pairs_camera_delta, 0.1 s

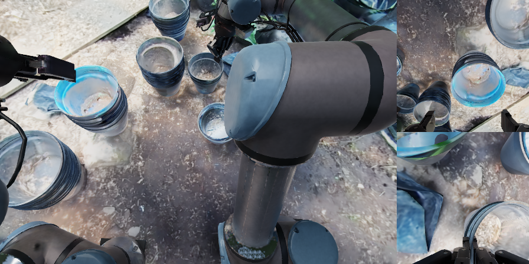R 72 -276 831, -14 52 84, -72 53 -44, 5. L -284 -108 427, 3 -7 100, -100 -4 3, 87. Camera 789, -2 -38 -92

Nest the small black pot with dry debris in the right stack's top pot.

R: position x=+5 y=-6 z=-15 rotation rx=+0.0 ry=+0.1 rz=+0.0 grip=-5
